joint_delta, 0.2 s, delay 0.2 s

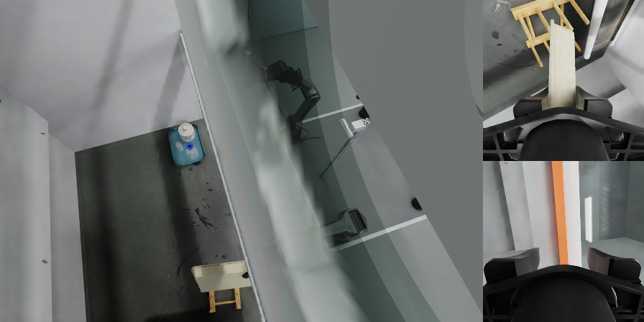R joints -1 78 -117 5 34 90, 354 -292 552, 98 2 19, -19 -6 98, 66. L joints -1 98 -98 13 41 17, 501 316 233, 82 13 -56, 17 87 46, 31. Camera 522 328 1325, -13 -37 -92, -94 33 0

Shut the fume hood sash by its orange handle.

R498574410453506507502 L499505494553457497493
